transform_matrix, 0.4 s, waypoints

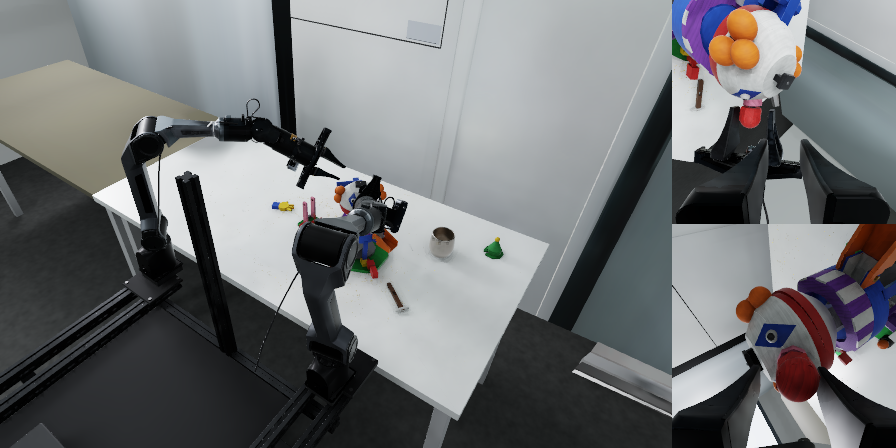R 359 -131 235, 67 56 -49, -59 1 -81, 46. L 344 -58 316, 49 -71 -51, 70 -3 72, 27. Camera -458 -636 948, 63 45 -63, 59 -81 1
right matrix: 0.447 -0.590 0.672 0.359 -0.829 0.008 0.559 -0.131 -0.335 -0.807 -0.486 0.235; gripper: 0.046
left matrix: 0.524 0.695 0.492 0.344 0.706 -0.031 -0.707 -0.058 -0.476 0.718 -0.507 0.316; gripper: 0.027

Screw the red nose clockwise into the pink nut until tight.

right matrix: 0.736 -0.031 0.676 0.358 -0.535 -0.640 0.552 -0.133 0.416 -0.768 -0.487 0.232
left matrix: 0.527 0.695 0.489 0.344 0.704 -0.034 -0.710 -0.058 -0.477 0.718 -0.507 0.316; gripper: 0.026
